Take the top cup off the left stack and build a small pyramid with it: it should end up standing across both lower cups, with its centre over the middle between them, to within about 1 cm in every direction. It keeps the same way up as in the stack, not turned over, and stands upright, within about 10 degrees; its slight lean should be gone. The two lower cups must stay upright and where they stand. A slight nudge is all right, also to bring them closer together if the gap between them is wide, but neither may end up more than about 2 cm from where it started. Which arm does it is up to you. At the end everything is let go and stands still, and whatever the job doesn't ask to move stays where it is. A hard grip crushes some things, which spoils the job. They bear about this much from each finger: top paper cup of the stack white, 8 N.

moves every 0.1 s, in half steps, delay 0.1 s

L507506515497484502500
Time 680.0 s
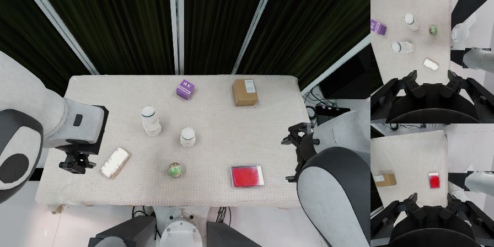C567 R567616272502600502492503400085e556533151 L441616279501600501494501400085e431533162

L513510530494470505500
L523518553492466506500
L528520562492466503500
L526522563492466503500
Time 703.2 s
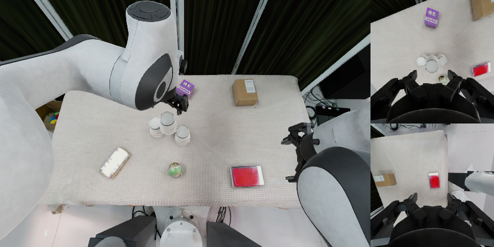C567 R567616272502600502492503400085e556533151 L486631317499600499595500470085e442527214

hold
hold
hold
hold
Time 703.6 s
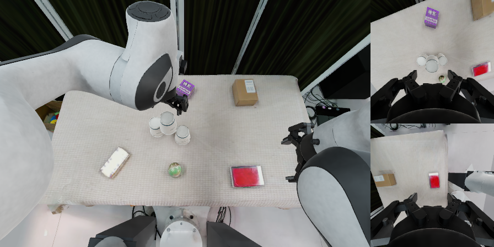C567 R567616272502600502492503400085e556533151 L485631317499600498595500470085e442527214

hold
hold
hold
hold
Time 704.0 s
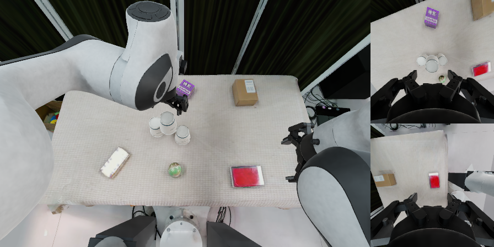C567 R567616272502600502492503400085e556533151 L485631317499600498595500470085e442527214

hold
hold
hold
hold
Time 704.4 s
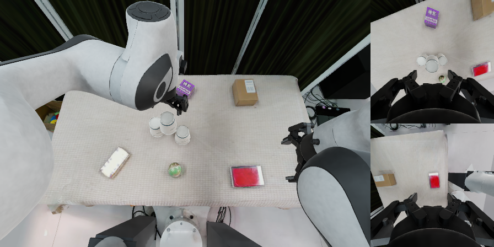C567 R567616272502600502492503400085e556533151 L485631317499600498595500470085e442527214

done
